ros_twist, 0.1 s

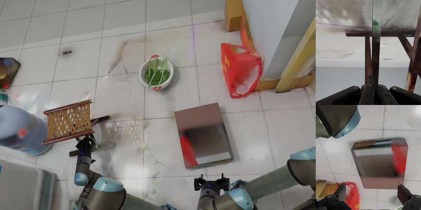R 249 -115 386, 52 -26 -81, 26 96 -14, 87. L 701 552 197, 95 -4 -31, 5 100 1, 0. Camera 140 -46 1503, 43 7 -90, -23 -95 -19

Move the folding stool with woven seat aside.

right_twist: {linear: {x: 0.000, y: 0.000, z: 0.000}, angular: {x: 0.00, y: 0.00, z: 0.00}}
right_gripper: {position: 0.087}
left_twist: {linear: {x: 0.024, y: -0.002, z: -0.033}, angular: {x: -0.05, y: 0.02, z: -0.01}}
left_gripper: {position: 0.040}
